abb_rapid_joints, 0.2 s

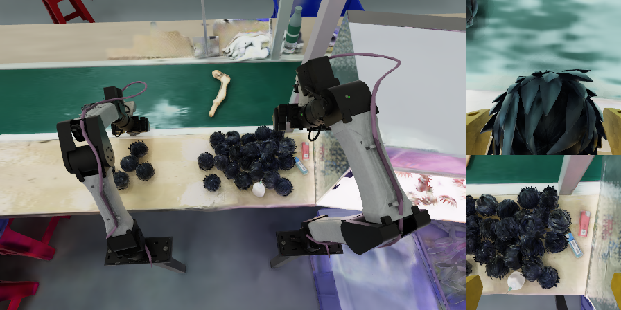R joints 16 77 97 -83 7 14, 273 -220 320, 49 1 -87, 0 -100 -1, 94. L joints 11 125 88 -33 2 5, 479 364 26, 35 3 -94, 8 -100 0, 83. Camera -129 -18 865, 49 -2 -87, -5 -100 0
T_ROB_R: MoveAbsJ [16.4,76.8,97.4,-82.5,7.2,14.4], vmax, fine, tool0;
T_ROB_R: g_MoveTo 94.4;
T_ROB_L: MoveAbsJ [10.7,124.9,88.3,-33.0,2.1,5.4], vmax, fine, tool0;
T_ROB_L: g_MoveTo 83.4;

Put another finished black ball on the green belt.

T_ROB_L: MoveAbsJ [10.9,126.5,87.4,-29.3,2.5,5.5], vmax, fine, tool0;
T_ROB_L: g_MoveTo 79.7;
